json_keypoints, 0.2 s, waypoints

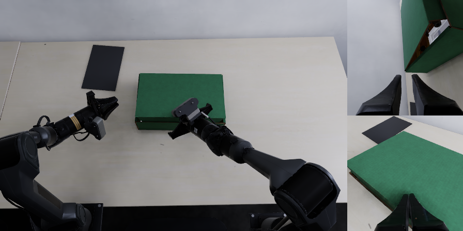R 349 3 124, 60 51 -62, 66 -75 1, 0. L 374 227 136, 66 -71 -26, -34 3 -94, 15. Camera 9 -2 911, 39 3 -92, 5 -100 -1
{"right": {"points": [277.3, -58.6, 197.9, 342.6, 10.1, 123.6, 355.7, -5.0, 123.9]}, "left": {"points": [294.9, 312.0, 167.5, 367.7, 227.5, 119.7, 379.7, 226.4, 153.1]}}

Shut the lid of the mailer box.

{"right": {"points": [273.6, -53.6, 186.9, 336.7, 14.9, 110.6, 350.1, 0.1, 111.0]}, "left": {"points": [300.7, 320.3, 178.0, 378.4, 238.1, 134.1, 389.0, 237.7, 168.2]}}
